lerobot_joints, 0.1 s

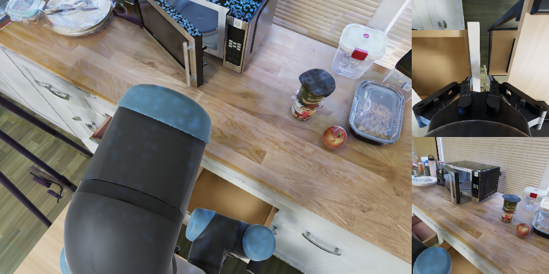R joints -255 -69 147 -153 -87 15, 212 -224 -80, -1 25 -97, -100 0 1, 39. Camera 81 -239 879, 39 23 -89, 51 -86 0
{"j1.pos": -254.9, "j2.pos": -68.8, "j3.pos": 146.6, "j4.pos": -153.4, "j5.pos": -87.0, "j6.pos": 14.7, "grip.pos": 46}

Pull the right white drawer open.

{"j1.pos": -256.1, "j2.pos": -69.4, "j3.pos": 147.2, "j4.pos": -153.2, "j5.pos": -88.2, "j6.pos": 13.9, "grip.pos": 46}
